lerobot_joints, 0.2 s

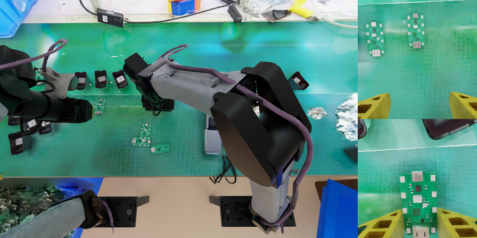R joints 44 121 89 -44 7 43, 339 67 31, 25 6 -97, 0 -100 -7, 30. L joints 19 76 55 -52 7 19, 269 299 119, 32 -3 -95, -2 -100 2, 57. Camera 57 -3 561, 40 0 -92, 0 -100 0
{"right_j1.pos": 43.8, "right_j2.pos": 121.4, "right_j3.pos": 88.6, "right_j4.pos": -44.1, "right_j5.pos": 7.3, "right_j6.pos": 43.4, "right_grip.pos": 32, "left_j1.pos": 18.8, "left_j2.pos": 76.3, "left_j3.pos": 55.5, "left_j4.pos": -52.1, "left_j5.pos": 7.5, "left_j6.pos": 18.7, "left_grip.pos": 60}

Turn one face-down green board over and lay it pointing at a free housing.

{"right_j1.pos": 43.4, "right_j2.pos": 122.3, "right_j3.pos": 87.9, "right_j4.pos": -44.8, "right_j5.pos": 9.0, "right_j6.pos": 43.1, "right_grip.pos": 25, "left_j1.pos": 19.1, "left_j2.pos": 76.2, "left_j3.pos": 57.1, "left_j4.pos": -53.2, "left_j5.pos": 5.9, "left_j6.pos": 18.4, "left_grip.pos": 60}
